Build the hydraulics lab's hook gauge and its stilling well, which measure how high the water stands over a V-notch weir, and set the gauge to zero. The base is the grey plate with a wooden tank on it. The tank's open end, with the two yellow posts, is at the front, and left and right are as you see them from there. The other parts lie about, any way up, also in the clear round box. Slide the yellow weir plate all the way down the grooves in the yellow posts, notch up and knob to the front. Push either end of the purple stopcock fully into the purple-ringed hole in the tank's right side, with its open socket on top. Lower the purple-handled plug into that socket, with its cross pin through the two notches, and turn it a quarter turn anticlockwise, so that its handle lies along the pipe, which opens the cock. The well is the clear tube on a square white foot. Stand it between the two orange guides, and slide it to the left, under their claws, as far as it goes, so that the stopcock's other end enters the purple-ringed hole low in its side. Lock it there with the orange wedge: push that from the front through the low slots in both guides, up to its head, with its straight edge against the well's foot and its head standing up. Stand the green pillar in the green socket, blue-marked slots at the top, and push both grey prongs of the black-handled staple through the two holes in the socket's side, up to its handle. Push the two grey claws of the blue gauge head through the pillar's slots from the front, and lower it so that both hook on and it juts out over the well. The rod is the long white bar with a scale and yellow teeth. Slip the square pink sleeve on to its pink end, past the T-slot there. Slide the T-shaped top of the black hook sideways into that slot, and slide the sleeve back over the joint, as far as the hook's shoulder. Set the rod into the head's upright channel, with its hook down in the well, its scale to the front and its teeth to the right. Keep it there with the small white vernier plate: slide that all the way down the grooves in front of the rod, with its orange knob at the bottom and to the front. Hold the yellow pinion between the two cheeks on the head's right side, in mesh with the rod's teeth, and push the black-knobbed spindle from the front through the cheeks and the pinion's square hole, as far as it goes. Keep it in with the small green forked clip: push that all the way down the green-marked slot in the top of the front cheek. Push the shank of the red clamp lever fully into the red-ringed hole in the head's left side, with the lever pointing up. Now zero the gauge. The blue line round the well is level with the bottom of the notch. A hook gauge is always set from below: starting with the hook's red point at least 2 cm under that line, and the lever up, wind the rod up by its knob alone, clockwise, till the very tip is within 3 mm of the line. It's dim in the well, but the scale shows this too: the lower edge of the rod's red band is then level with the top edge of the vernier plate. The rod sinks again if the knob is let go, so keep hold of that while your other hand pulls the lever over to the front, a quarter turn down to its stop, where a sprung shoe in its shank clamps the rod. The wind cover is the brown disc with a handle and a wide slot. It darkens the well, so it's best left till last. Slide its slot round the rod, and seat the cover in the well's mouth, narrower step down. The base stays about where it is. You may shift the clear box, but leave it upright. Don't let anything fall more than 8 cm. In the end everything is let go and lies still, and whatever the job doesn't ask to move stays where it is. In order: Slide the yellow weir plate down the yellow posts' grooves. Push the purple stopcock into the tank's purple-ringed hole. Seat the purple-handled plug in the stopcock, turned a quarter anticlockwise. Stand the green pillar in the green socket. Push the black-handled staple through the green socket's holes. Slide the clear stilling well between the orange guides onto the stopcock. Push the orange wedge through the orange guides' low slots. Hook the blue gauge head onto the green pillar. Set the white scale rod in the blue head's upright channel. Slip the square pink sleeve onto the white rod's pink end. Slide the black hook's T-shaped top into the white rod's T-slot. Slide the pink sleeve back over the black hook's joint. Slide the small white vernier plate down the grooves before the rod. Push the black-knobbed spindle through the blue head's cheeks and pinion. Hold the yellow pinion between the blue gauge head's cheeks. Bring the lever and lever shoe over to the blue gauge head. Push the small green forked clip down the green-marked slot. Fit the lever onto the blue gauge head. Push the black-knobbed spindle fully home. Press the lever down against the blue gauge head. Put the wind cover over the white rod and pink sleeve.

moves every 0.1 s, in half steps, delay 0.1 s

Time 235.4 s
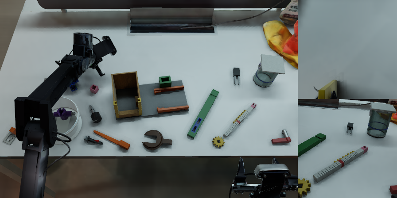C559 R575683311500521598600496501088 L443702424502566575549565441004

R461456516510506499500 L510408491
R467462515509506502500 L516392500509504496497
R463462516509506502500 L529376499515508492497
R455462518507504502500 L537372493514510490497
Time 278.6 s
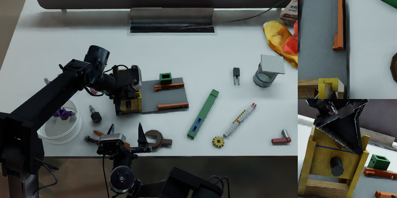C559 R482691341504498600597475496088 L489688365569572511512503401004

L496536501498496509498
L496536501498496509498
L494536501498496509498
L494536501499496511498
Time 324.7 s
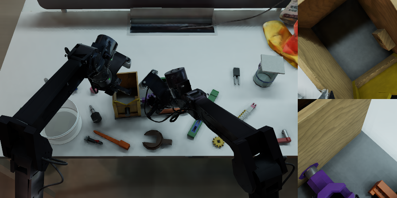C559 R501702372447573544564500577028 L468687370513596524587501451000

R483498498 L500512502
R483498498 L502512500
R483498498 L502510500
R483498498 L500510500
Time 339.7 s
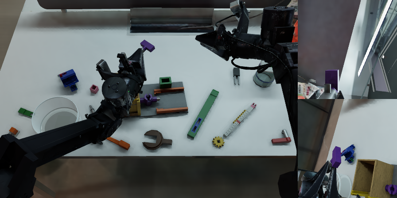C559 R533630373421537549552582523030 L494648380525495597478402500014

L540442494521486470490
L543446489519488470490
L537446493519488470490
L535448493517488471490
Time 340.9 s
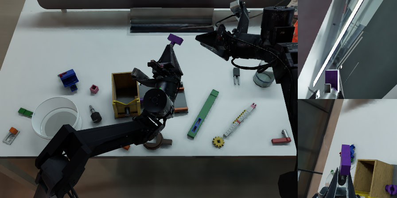C559 R533630373421537549552582523030 L515643379509474596452414482014

L505474495509494487490
L501472496508494490490
L493472496506496490490
L488468495506496492490
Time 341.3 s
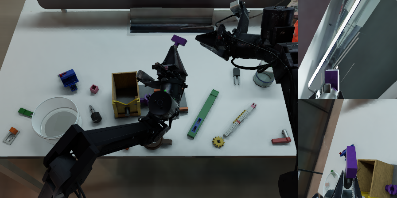C559 R533630373421537549552582523030 L518643379508473596450416480014

L489468497506496492490
L489470497506496492490
L489470497506496492490
L491476496505498495490
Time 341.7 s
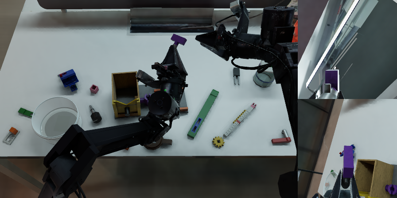C559 R533630373421537549552582523030 L517642379506471596448417479014

L495482497
L496488499
L498492499
L498494499
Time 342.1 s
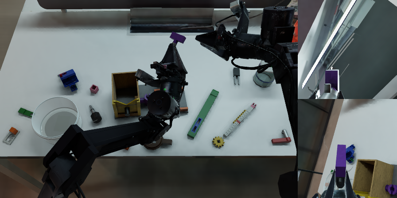C559 R533630373421537549552582523030 L517640378505470595447418477014

L498496500
hold
hold
hold
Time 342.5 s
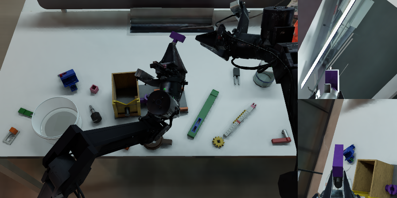C559 R533630373421537549552582523030 L516640378505470595447418477014

R481506515
R468510529
R466512529
R473512523
R478506518
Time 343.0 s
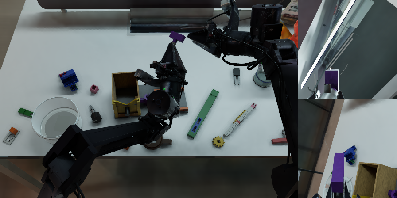C559 R527632377420537548552582523030 L516640378505470595447418477014

R477506516
R486506512
R490506511
R490504511
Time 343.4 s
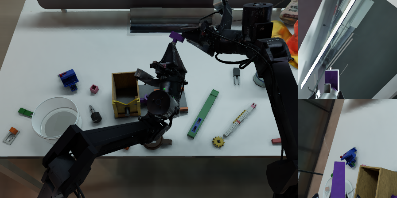C559 R524634380420537548552582523030 L516640378505470595447418477014

R486504510
R489504507
R492504508
R490504511
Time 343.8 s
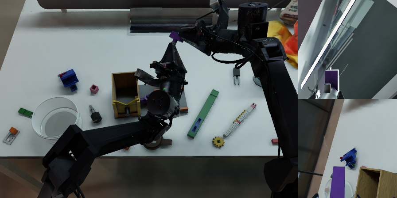C559 R522634381420537548552582523030 L516640378505470595447418477014

R492504508
R495502503
hold
R499498502500502500470
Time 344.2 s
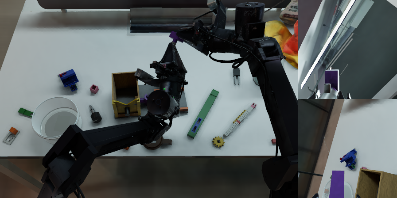C559 R521635382420537548552582523030 L516640378505470595447418477014

R499500502500502500470
R499500502500502500483
R499500502500502500489
R500500502500500500489
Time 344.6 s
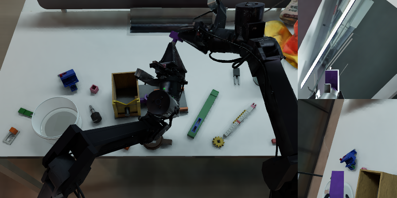C559 R521635382420537548552582523012 L516639378505469595447419477014

R500500502500500500489
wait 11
L501500498500500500514
L501500498500500500513
L501500498500500500510
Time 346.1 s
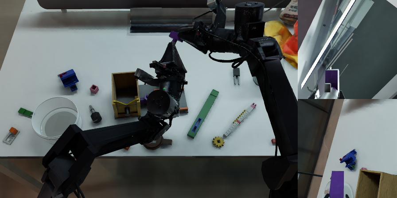C559 R521635382421537548552582523012 L517639378505470595447418477020

L493500506
L491500506
L493500504
L495504489
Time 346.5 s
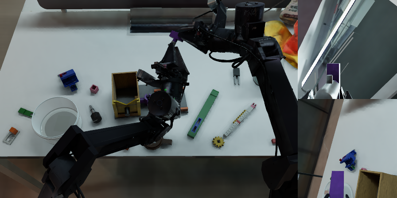C559 R521635382421537548552582523012 L517639378506470595447418477025

L497510474
L497510466
L498508468
L494504475
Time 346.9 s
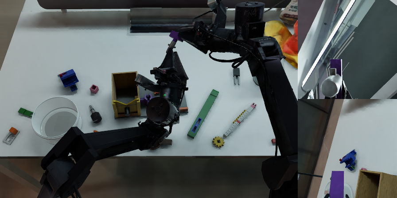C559 R521635382421537548552582523012 L517641374506470595447418477025

L495502487
L495504489
L497506486
L498506482
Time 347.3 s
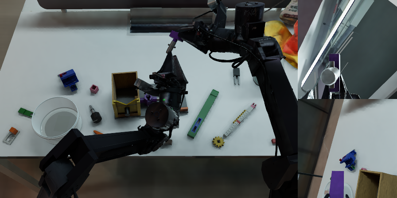C559 R521635382421537548552582523012 L516642371506469595447418477025

L498504482
L496506484
L496504491
L497502495
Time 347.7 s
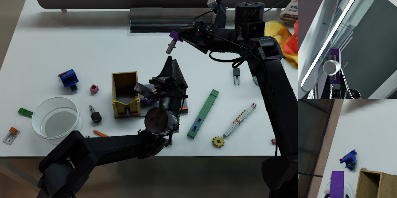C559 R521635382421537548552582523012 L516643368506469595447418477025

hold
hold
hold
hold
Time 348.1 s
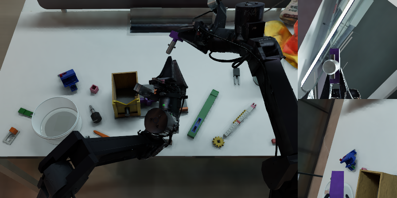C559 R521635382421537548552582523012 L516642368506469595447419477025

hold
hold
hold
L495502503500496516500
L489502507502494532500
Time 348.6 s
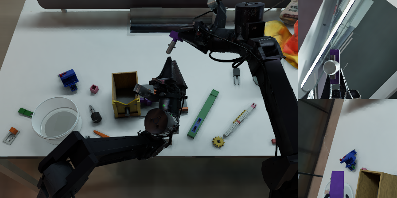C559 R521635382421537548552582523012 L516643368505470595448418476025

L488504509503494543500
L490504511504496547500
L492506508502496549500
L493506506502496549500
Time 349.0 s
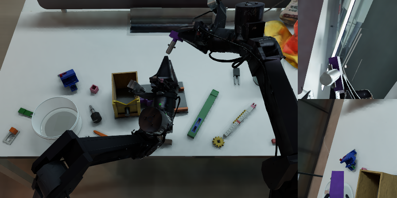C559 R521635382421537548552582523012 L512643369508470595470408473025

L493508506504496548500
L493510506504496548500
L493512506504498548500
L491510506504498548500
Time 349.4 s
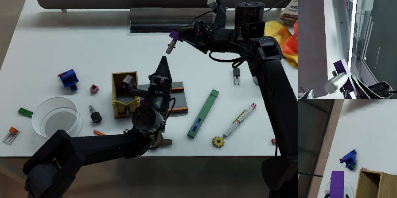C559 R521635382421537548552582523012 L510644369513471595498404471025

L491510506506496548500
L493512504506496548500
L490514502506498548500
L490512502506498548500
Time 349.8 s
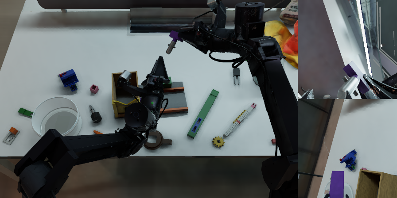C559 R521635382421537548552582523012 L507646370518473594525408469025

L492512502506498548500
L490516502506498548500
L490518501506498548500
L488518501506498548500
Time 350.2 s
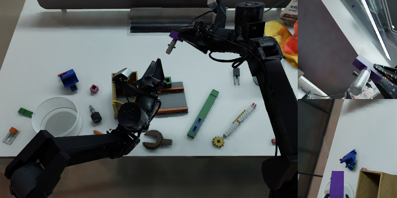C559 R521635382421537548552582523012 L504648370524475594550420466025

L489516499508498548500
L489516499508498548500
L489518499508500548500
L487520497508500548500
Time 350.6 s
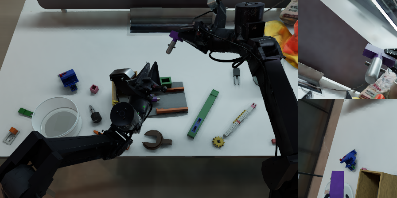C559 R521635382421537548552582523012 L501650370529478593571439464025

L489520497508500548500
L489522497509500545500
L488522495509500545500
L486522495510500547500
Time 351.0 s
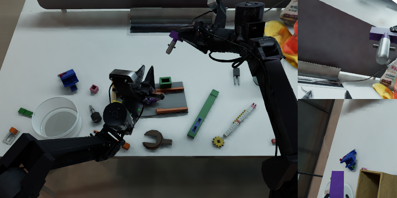C559 R521635382421537548552582523012 L498653369534482592585463461025

L486520493510502547500
L486522493510502547500
L485524491509502545500
L487524491511502545500
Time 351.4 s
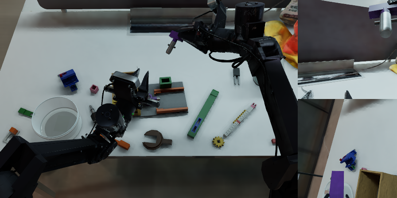C559 R521635382421537548552582523012 L495656367539486591591491460025

L487524491511504545500
L485524489512504547500
L485524489512504547500
L486526487511506545500
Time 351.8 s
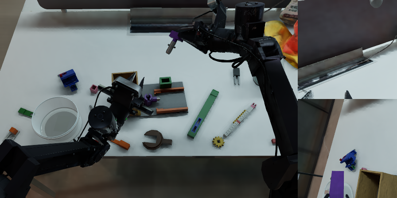C559 R521635382421537548552582523012 L491659365544491590589519459025

L486528487513506544500
L484528486513506544500
R486518510508504492490 L484526486513506544500
R472538519516510483490 L485524483513508544500
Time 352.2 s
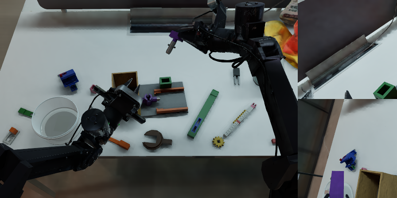C559 R521636382421537549552582523012 L488663362548496588579545458025

R461552526525514475490 L485528483513508544500
R462546528530516472490 L485530483513508542500
R481520523524514481490 L491522490509506527500
R482522519524516480490 L493520487509508529500
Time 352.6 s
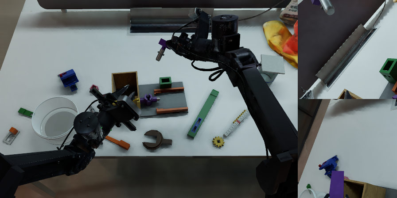C559 R513647386429542557565571528012 L485667359552502585563567460025

R476530519529518476490 L487524483513508534500
R467542515532520471490 L484528479514510540500
R463542509533520469490 L484530477515510542500
R474534504534522471490 L486530477517512541500
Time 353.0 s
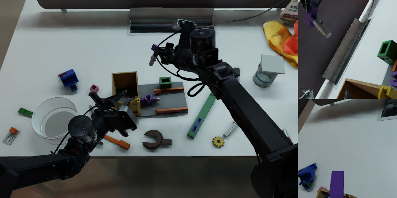C559 R506657387441543568577555532012 L482670356556506583545581464025

R479526499536524470490 L485532475517514541500
R481524490534524473490 L485532475516514539500
R483524484534526473490 L485530473518514539500
R491524473532528473490 L487532472518514539500
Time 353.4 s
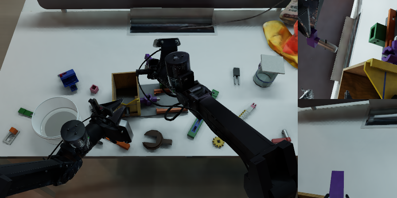C559 R500666385457540581589533531012 L479675351560511579521593471025

R497522466532530473490 L486532470518516539500
R504518458529530474490 L486530470518516537500
R508514457526528479490 L489528474515514533500
R512506466521522484490 L493522479511512526500
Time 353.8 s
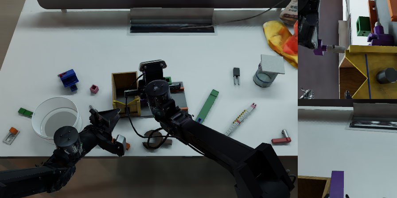C559 R497675376476532592597511522012 L476679346563516576497598482025

R515506480516518490490 L493522481510512522500
R515510488511514495490 L493522479509510520500
R515516492507512496490 L493522481509510518500
R511520493505508497490 L494518485506508515500
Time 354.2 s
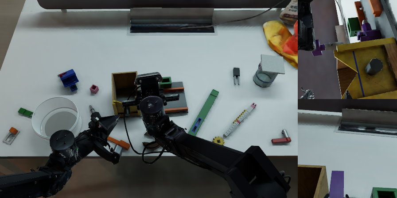C559 R498677372484525596599503515012 L474682342566519573482598491025

R509514496503508497490 L498512490502506510500
R508510498502506500490 L500508494499504504500
R506512500 L501510498
R507518502 L500510498
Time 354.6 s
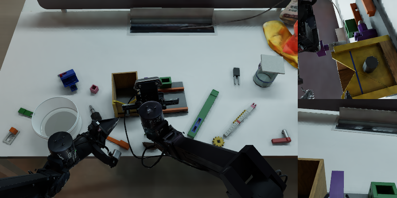C559 R498680371486524596599501514012 L474682340567520572476597495025

R509520502 L500510500
R509516502 L502510500
R509508502 L502508500
R507504502
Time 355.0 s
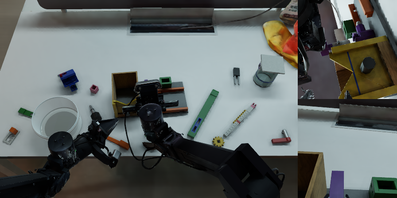C559 R498682370486524596599501514012 L474683340567521571476597494025

R507502502
R507502502
R507502502
R507502502
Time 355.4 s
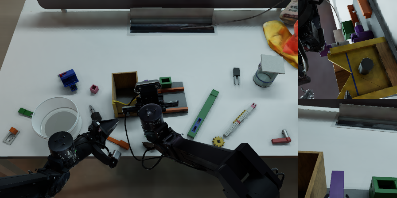C559 R498683370486524596599501514012 L474684340567521571476597493025

R507502502
R504500501
hold
hold
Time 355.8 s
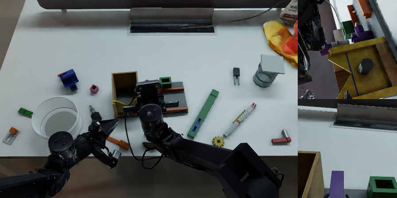C559 R499683371488524596599501513012 L474684340567521571476597493025

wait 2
R502504500
R504508499499502502490
R501516498
R501524498
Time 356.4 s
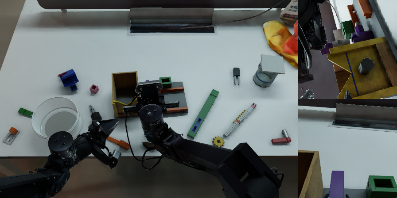C559 R499684371488524596599501512012 L474684340567521571476597493025

R500530498
R500528498
R500518500
R498510500
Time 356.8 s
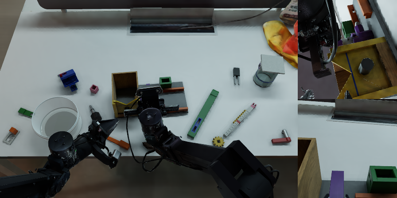C559 R500689370489524596599501511012 L474684340567521571476597493025

R498510500
R500512498
R500512498
R500512500
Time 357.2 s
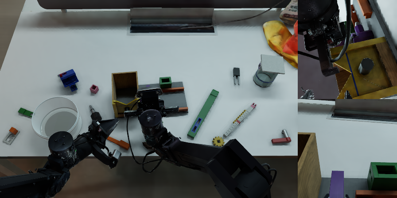C559 R500691370489524596599501511012 L474684340567521571476597493025

R498514500
R500514500
R500514500
R500506500
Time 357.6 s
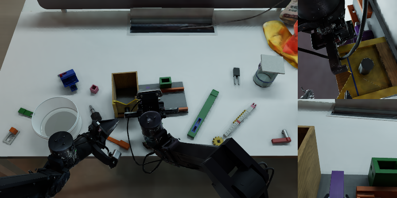C559 R499693371489524596599501511012 L474684340567521571476597493025

R500504498
R500504498
R500504498
hold
R500504498
R500504498
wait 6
R498502499500490500490
R498500499500482498490
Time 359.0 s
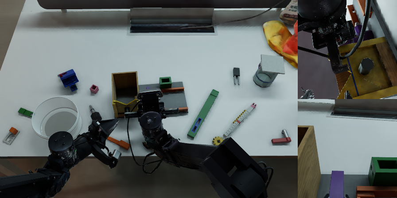C559 R500693371488523597599503511012 L474684340567521571476597493025

R498500500500474498490
R496500501499474496490
R496500499501474498490
R498500499501474496490
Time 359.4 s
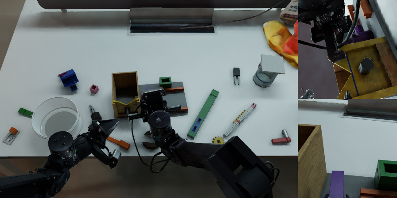C559 R500693371476523594597503524012 L474684340567521571476597493025

R498500499501474498490
R496500499500474498490
R498500499500476498490
R498500499501476496490
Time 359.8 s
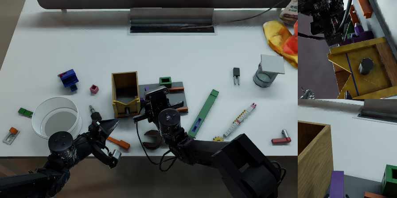C559 R500693371462523590593503538012 L474684340567521571476597493025

R497500497501476496490
R497500497501476498490
R497500497501474498490
R497500497501474498490
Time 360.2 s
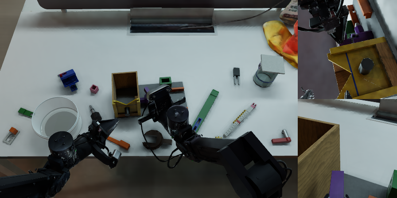C559 R500693371451523584586503550012 L474684340567521571476597493025

R498500499501474498490
R498500499501476498490
R496500499501476498490
R496500499501476498490
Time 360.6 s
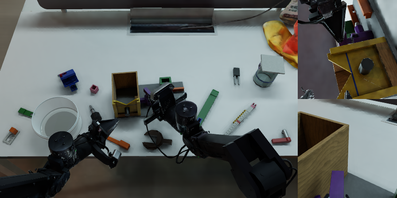C559 R501693371439523576578503562012 L474684340567521571476597493025

R496500499501474498490
R496500499501474498490
R496500499501474498490
R496500499501476498490
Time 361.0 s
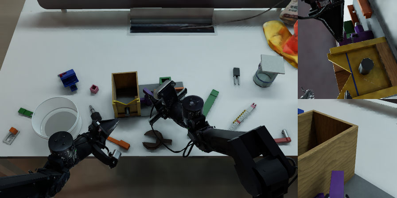C559 R501693371429523566569503573012 L474684340567521571476597493025

R496500499502474500490
R495500497502474500490
R497500497501474498490
R497500497501474498490
